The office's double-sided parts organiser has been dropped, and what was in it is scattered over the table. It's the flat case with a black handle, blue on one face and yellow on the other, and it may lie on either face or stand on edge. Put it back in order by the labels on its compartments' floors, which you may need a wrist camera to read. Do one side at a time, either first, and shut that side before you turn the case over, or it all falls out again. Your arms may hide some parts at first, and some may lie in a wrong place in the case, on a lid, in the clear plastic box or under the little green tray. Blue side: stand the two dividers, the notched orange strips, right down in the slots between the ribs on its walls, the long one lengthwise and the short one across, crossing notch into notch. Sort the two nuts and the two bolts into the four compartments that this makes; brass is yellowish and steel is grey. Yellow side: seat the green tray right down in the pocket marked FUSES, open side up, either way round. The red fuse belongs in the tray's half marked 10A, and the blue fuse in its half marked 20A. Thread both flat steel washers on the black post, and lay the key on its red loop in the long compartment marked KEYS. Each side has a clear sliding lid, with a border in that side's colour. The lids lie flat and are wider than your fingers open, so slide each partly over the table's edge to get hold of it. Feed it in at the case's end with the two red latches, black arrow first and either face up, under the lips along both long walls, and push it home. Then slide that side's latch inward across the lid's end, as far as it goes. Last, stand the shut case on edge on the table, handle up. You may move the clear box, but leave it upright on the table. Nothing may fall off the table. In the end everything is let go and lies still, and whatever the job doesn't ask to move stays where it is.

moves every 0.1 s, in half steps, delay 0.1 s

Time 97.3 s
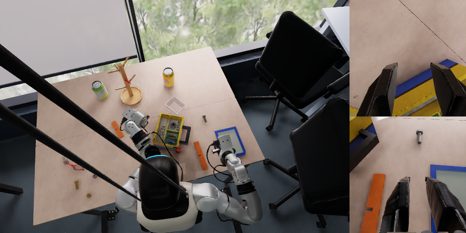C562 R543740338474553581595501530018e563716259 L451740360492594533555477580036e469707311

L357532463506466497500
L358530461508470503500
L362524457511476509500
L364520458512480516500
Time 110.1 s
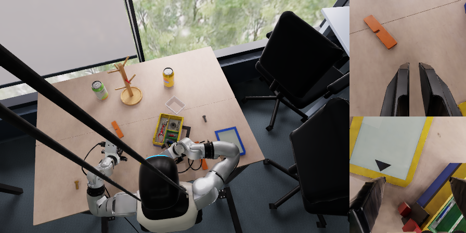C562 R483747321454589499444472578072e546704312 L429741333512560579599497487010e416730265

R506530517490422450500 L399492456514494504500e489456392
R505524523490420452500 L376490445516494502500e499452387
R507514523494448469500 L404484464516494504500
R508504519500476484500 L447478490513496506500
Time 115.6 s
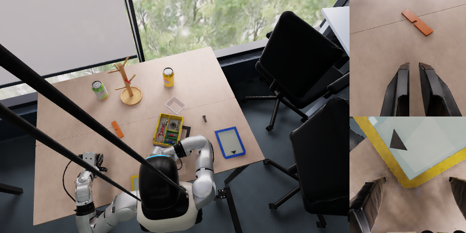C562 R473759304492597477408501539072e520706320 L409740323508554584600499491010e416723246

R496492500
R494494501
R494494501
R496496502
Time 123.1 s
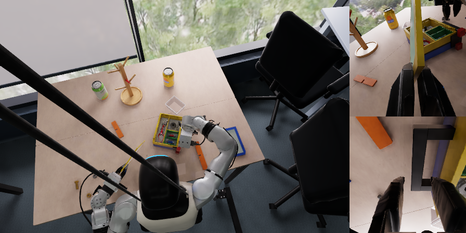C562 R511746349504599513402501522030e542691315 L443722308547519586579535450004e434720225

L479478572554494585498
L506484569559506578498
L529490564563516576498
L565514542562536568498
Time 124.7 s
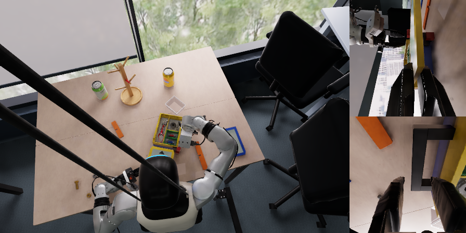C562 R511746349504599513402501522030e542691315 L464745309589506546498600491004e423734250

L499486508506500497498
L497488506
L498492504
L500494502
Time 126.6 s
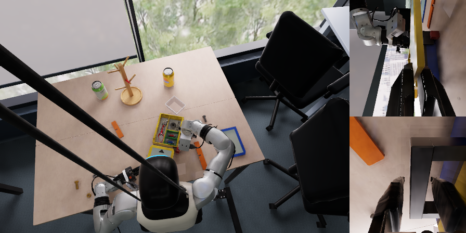C562 R510758350502599512403499523030e541697316 L464743310589503546499600494004e423735251

R502506498
R502506498
R502504498
hold
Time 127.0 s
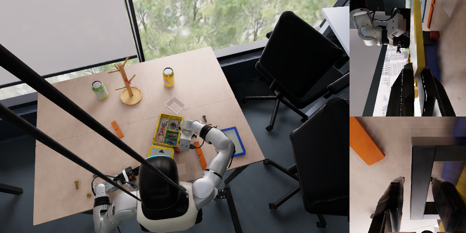C562 R510758350503599512403500523030e541697316 L464743310589503546499600494004e423735251

hold
R498500500500498500470
R496500500500498500470
R496500500500500500484
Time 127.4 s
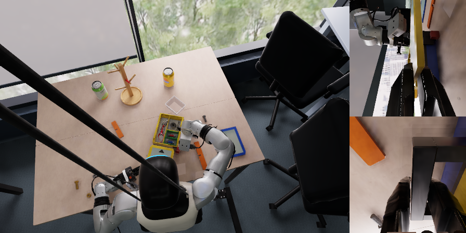C562 R510758350503599512403500523017e541697316 L464743310589503546499600494004e423735251

R498500500500500500485
R496500500500500500485
R496500500500500500485
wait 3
L505500509
L508500515500502502498
L510502521
L507504525
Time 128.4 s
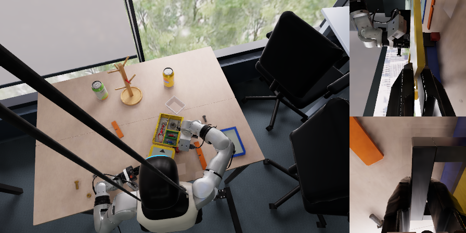C562 R510758350503599513403500522016e540697316 L465743311590504544499600495004e423735252

L505508525
L505506523
L504508519496498500498
L502510514
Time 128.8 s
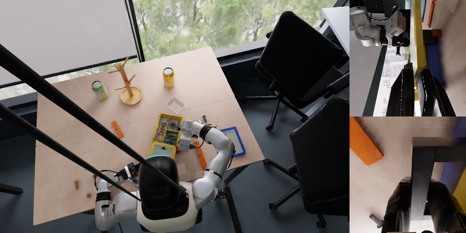C562 R510758350503599513403500522016e540697316 L466744314590504544498600495004e423736255

L503512512494500501498e492496513
L502510514e492496513
L502508516
L502506516
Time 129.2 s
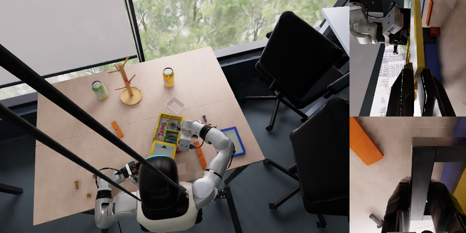C562 R510758350503599513403500522016e540697316 L467745317590504544499600493004e422736258

L502506516
L502506518
L503506523502498500498
L505508527
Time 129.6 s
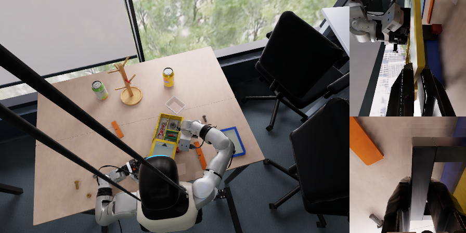C562 R510758350503599513403500522016e540697316 L467745319590504544499600493004e422737260

L506508531506498501498
L506508533506500501498
L509506539
L509506543
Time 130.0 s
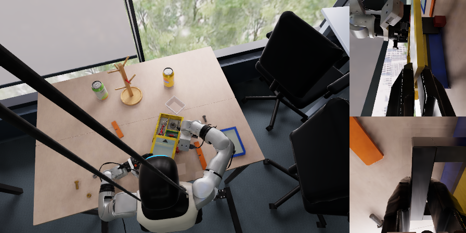C562 R510758350503599513403500523016e540697316 L468746324589502545500600496004e424738264

L511504546502500500498
L510504548
L510504548
L512504550
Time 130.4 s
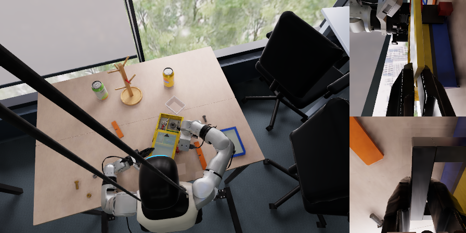C562 R510758350503599513403500523016e540697316 L470746331589501545500600497004e425739271

L508504533
L506504519
L501504508
L501502508
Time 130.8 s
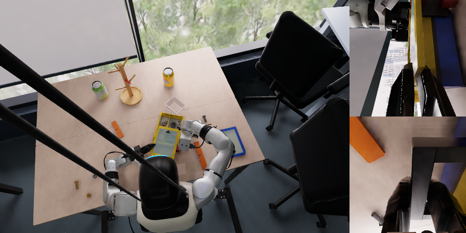C562 R511758351504599514403501524016e540697316 L471746336590500544501600497004e427738277

L501502508
L501502508
L501502506
hold
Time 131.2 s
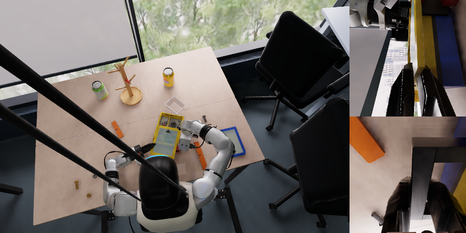C562 R511758351504599514403501524016e540697316 L471746337590500544501600497004e427738278

hold
L500502502502500502514
L500502500502500502514
L500500498502502500510
hold
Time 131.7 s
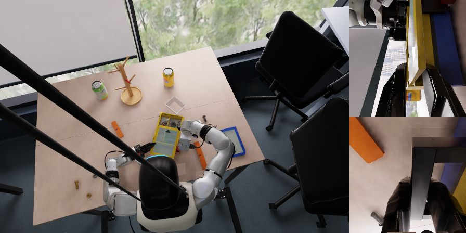C562 R510758351504599514403500523016e540697316 L471747338589502545499600498016e427738278

hold
hold
L475500487
L450500476
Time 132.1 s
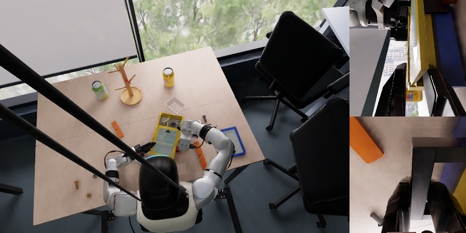C562 R510758351503599514403500523016e540697316 L471747337590501544500600498016e426738278

L441490471
L449480474
L474436483506500501500
L491398491510502503500
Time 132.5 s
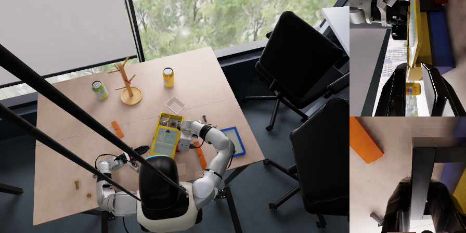C562 R510758351503599514403500523016e540697316 L462745333590503544498600498016e421735275

L527392473530512518500e468472480
L554410452545518531500e476478479
L570478440554524541500
L565526445558522541500
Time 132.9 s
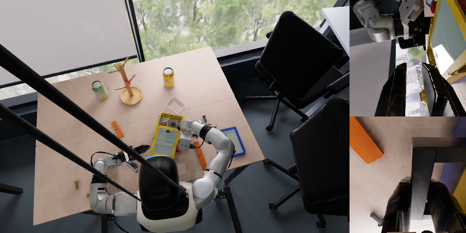C562 R510758351503599514403500523016e540697316 L468730327593507537486598516016e418732271

L530566467517492512500
L500578480476466481500
L483576492449448456500
L480568496448446447500
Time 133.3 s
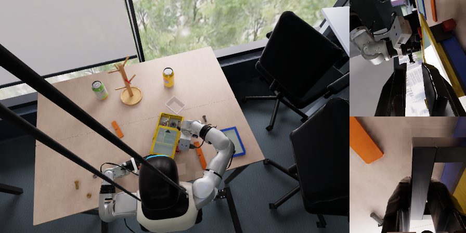C562 R510758351503599514403500523016e540697316 L473740320590507543483597519016e425739262

L486546500466464466500
L492520501484482484500
hold
hold
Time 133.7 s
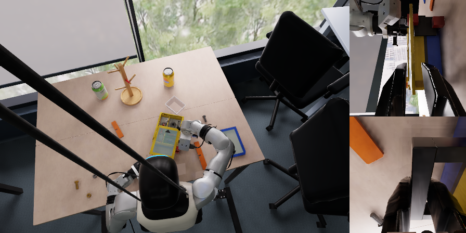C562 R510758351503599513403500523016e540697316 L471747320581501559499600500016e432741253

L502502496
L503502494
L502502496
hold
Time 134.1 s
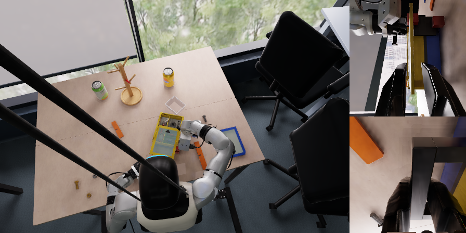C562 R510758351503599513403500523016e540697316 L471747320580501560500600498016e432741252

hold
hold
hold
L500500500500500500484
L500500500500500500484
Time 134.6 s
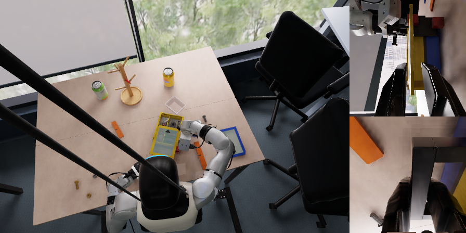C562 R510758351503599513403500523016e540697316 L471747320580501560500600498011e432741252

L500500500500500500495
hold
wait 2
L503496508
L504490519
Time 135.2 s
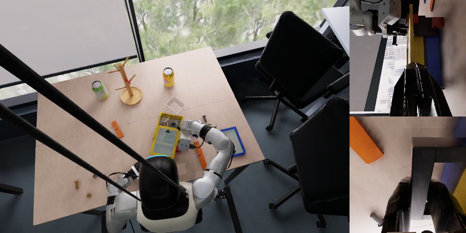C562 R510758351503599513403500523016e540697316 L471747320580501560500600498000e432741253

L506490531
L508496537
L507502539
L507504539
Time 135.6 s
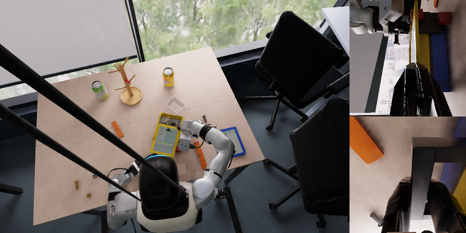C562 R510758351503599513403500523016e540697316 L473746325581500559500600499000e433742257

L507504539
L507504541
L507504541
L507504541
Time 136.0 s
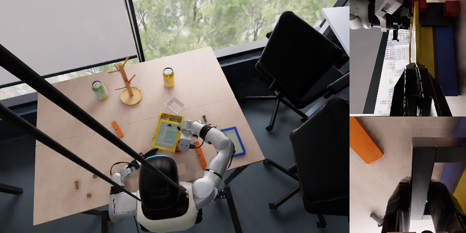C562 R510758351503599513403500523016e540697316 L474746331581500559501600499000e433743263

L506504537
L504504531
L503504527
L503504525
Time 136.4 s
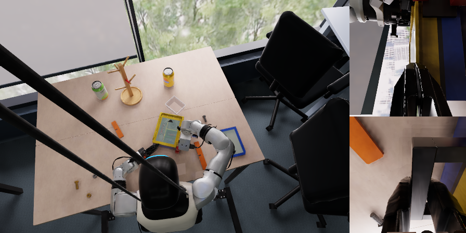C562 R510758351503599513403500523016e540697316 L476746337581500559501600498000e434744268

L502502518
L501502510
L499500510
L499500508
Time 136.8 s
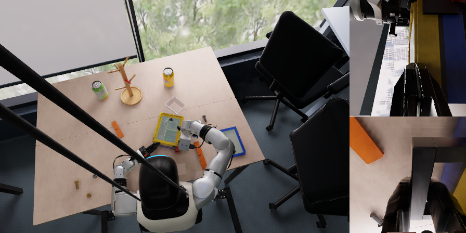C562 R510758351503599513403500523016e540697316 L476746338581500559501600498000e434743270

L499500508
L499502508
L499500508
L497500508
L497500506
